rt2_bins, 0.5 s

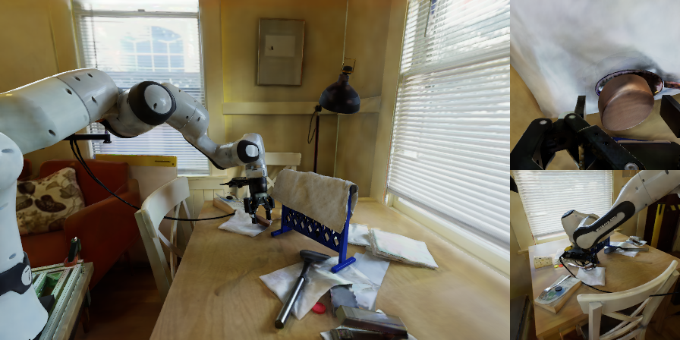R 667 307 27, 1 -29 -96, 95 31 -9, 74. Camera 286 -528 430, 38 90 -21, 92 -39 1

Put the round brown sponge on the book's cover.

0 127 127 129 129 126 128 211
